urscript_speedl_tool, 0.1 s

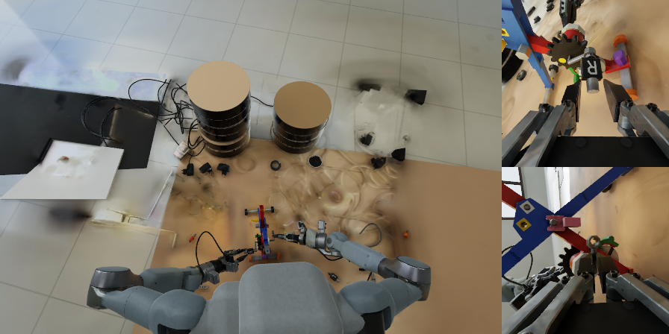R 108 1396 242, -91 38 16, 39 92 1, 7. L -32 1398 166, 75 50 43, 13 52 -84, 28. Camera 1517, 0 92 40, 100 0 0

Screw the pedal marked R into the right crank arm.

speedl(in_tool([0.000, 0.000, 0.000, 0.00, 0.00, 0.00]), a=5) # right
rq_move(255) # right
speedl(in_tool([-0.012, 0.003, 0.003, -0.40, 0.14, -0.51]), a=5) # left
rq_move(182) # left
